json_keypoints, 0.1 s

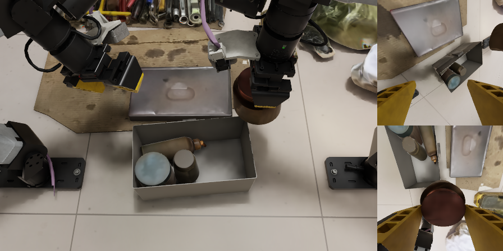R 96 -100 208, -2 13 -99, 100 1 -1, 70. L 109 161 178, -6 -46 -89, -31 -84 45, 93. Camera -258 -6 707, 47 5 -88, 2 -100 -5
{"right": {"points": [97.8, -115.5, 326.8, 51.0, -100.5, 208.5, 140.7, -99.7, 207.1]}, "left": {"points": [116.6, 216.2, 284.9, 91.5, 114.1, 204.1, 126.4, 208.5, 152.9]}}

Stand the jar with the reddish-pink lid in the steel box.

{"right": {"points": [70.0, -87.3, 334.7, 44.9, -67.9, 216.4, 93.2, -67.4, 216.1]}, "left": {"points": [116.6, 216.0, 285.2, 91.3, 113.3, 204.7, 126.7, 208.9, 152.9]}}
